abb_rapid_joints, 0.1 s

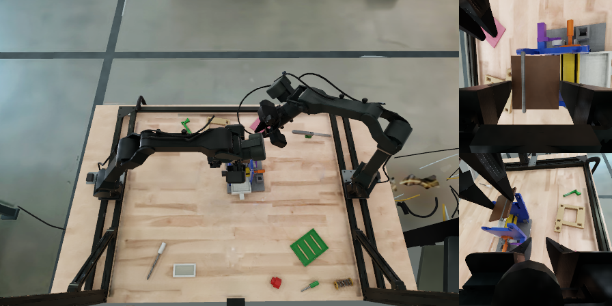R joints -39 99 71 -35 -34 -36, 177 -86 151, -19 65 -73, 98 15 -13, 23. L joints 3 125 118 -69 -21 -173, 87 -16 168, 38 -23 -90, -92 -2 -38, 59. Camera -302 28 1027, 42 -1 -91, 0 -100 1
T_ROB_R: MoveAbsJ [-38.9,99.0,71.2,-34.8,-34.4,-36.1], vmax, fine, tool0;
T_ROB_R: g_MoveTo 23.0;
T_ROB_L: MoveAbsJ [3.5,124.8,118.1,-68.6,-21.5,-173.0], vmax, fine, tool0;
T_ROB_L: g_MoveTo 59.3;

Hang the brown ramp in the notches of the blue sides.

T_ROB_R: g_MoveTo 23.1;
T_ROB_L: MoveAbsJ [3.2,125.0,118.0,-68.0,-21.6,-174.7], vmax, fine, tool0;
T_ROB_L: g_MoveTo 19.1;
